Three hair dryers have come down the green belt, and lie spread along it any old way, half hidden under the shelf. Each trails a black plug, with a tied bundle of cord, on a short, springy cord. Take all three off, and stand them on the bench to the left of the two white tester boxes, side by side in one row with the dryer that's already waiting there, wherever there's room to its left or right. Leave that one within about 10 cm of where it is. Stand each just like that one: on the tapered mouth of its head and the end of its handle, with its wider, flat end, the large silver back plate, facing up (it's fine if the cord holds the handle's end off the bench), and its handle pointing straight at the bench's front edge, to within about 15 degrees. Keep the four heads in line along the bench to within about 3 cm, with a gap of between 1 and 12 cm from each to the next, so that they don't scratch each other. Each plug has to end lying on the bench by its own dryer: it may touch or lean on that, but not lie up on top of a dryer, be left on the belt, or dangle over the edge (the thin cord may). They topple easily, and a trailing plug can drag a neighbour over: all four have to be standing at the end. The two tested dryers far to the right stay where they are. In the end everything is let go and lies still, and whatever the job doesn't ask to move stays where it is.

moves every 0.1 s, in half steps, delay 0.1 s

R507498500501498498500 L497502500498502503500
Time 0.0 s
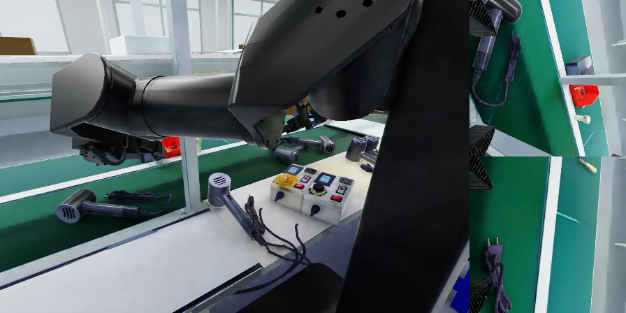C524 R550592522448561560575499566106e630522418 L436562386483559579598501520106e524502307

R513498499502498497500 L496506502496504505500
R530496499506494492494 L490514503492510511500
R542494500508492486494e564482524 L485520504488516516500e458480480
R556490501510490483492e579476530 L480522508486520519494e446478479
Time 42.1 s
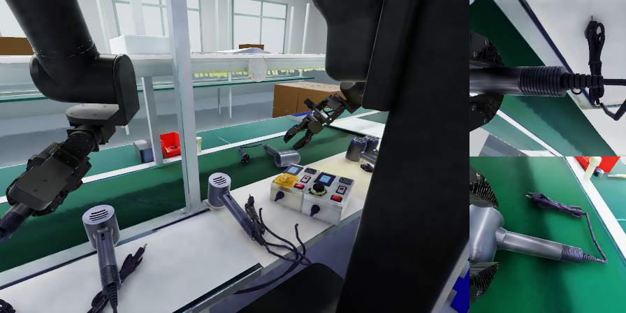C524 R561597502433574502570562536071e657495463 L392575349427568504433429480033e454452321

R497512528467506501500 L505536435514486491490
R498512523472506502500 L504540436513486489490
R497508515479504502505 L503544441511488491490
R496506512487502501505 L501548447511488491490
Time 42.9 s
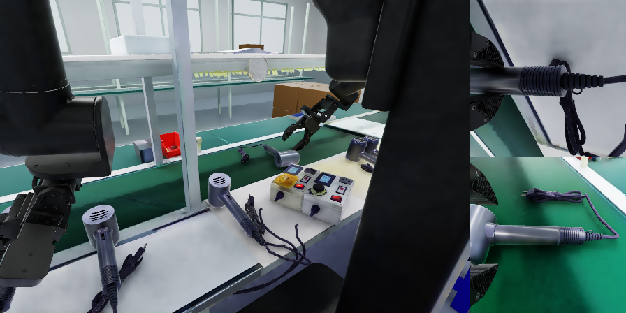C524 R562600507432573488570569519075e644498470 L394592330436577506429444457033e456460320

L492522487504496498490
L495520486504496498490
L493510490
L491508491503498500490
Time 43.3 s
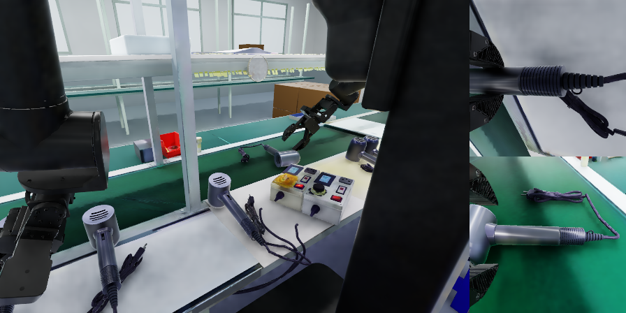C524 R561600506432573488570569519075e644498470 L394596328438578507429447454033e457464320

L493510493
L493508493
L494508495502500501490
L492506497
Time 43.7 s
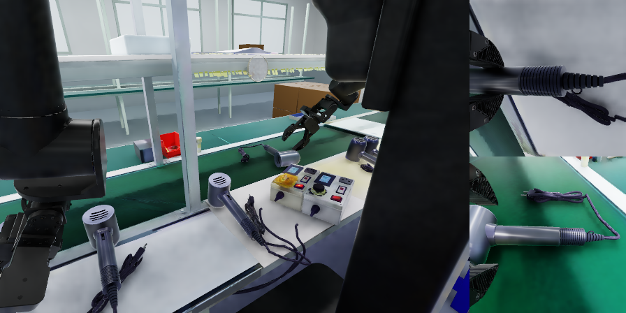C524 R561600506432572488570569519075e644498470 L394598328439579507428449453033e458466319

L494506495500500500490
L492506497501498498490
L491502499
L489496502
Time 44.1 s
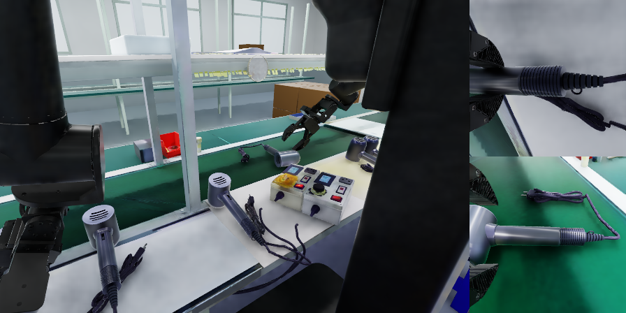C524 R561600506432572488570569519075e644498470 L394600327440580507428450452033e458468319

L490496503
L490496503
L493496503
L496498502
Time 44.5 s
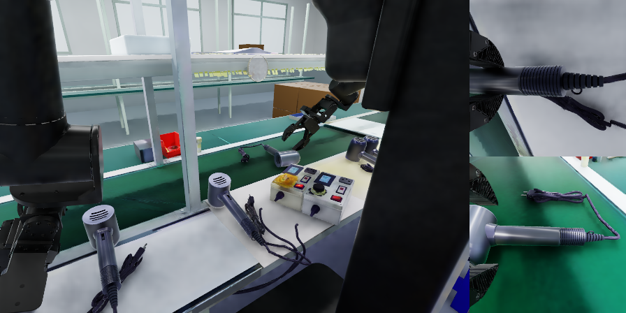C524 R561600506432572488570569519075e644498470 L393600327440579507428450452033e458468320

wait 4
R496506499
R490512497498502499500 L500502500
R478526496500502497490 L500508500
R470536498500502497490 L500510500
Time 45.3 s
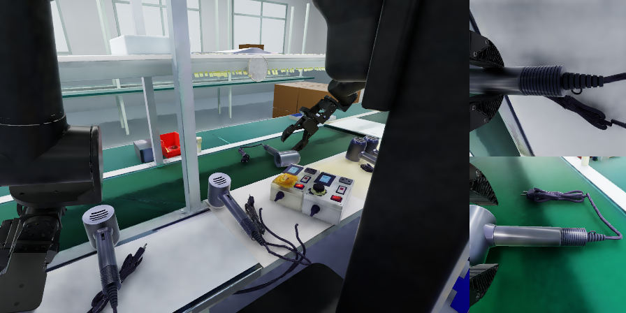C524 R559602506433573488571568518074e640500470 L393600327439579507429450452033e459469320

R464540496500502497485 L502512501
R462542498500502497490 L501512498
R470536498501502498486 L501510498
R474528499500502500490 L501506498
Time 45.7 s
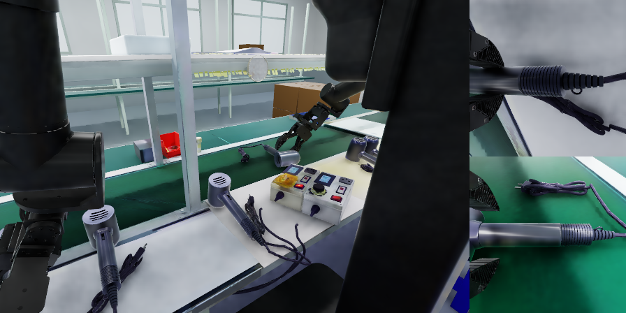C524 R551610504434574488572567517058e632503470 L393602327439579507428450451033e459471320

R487520501500502500490
R490512503500500500494
R499506504501500498460 L501500498500500500524
R503504502501500498460 L501500498500500500524
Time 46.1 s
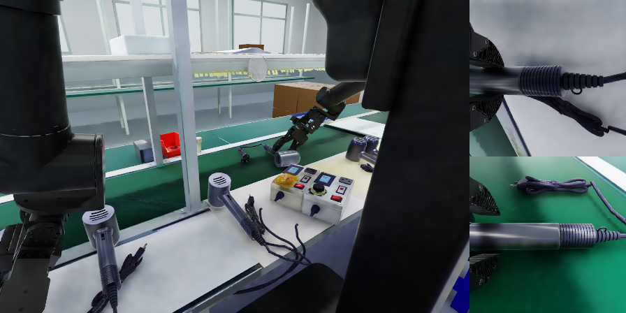C524 R549612504434574488572567516041e627505470 L393602327439579508429450451034e459471320

R503502500500500500460 L501502498500500500522
R502500501502500501467 L504502495498500499510
R500500503502500501467 L502502497
R500500503500500500467 L503502500
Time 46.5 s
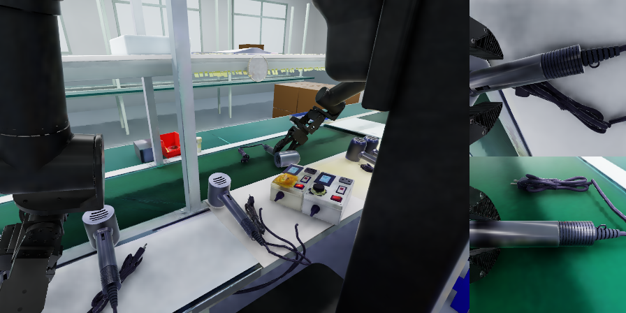C524 R549613504434574488572568517034e627505470 L392602327439579507429449451056e459471320

hold
hold
R500496500 L507496500
R501490498 L513490499
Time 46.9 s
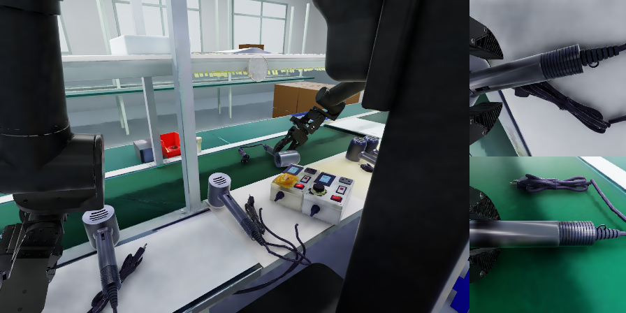C524 R550613504434574488572567517034e628505470 L393602327439579508429450451056e459470320

R501480496502502501490 L524478498500498500500
R499474494502502504490 L538472495498494499500
R499466487503504507490 L552468500500490497500
R501460486504504508490 L561466504501488496500
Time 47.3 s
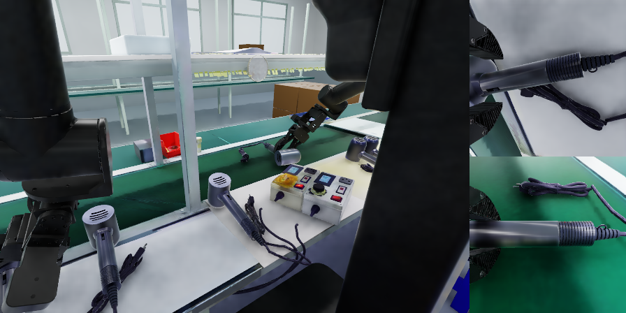C524 R550608503433574490572568517034e635504468 L398596328438579505431449449056e457463319

R502452477506504509490 L567468509501486496500
R503448472507506510490 L568472512501484496500
R502444462508508513490 L572478517502480494500
R506442455509508514490 L569480517502478494500
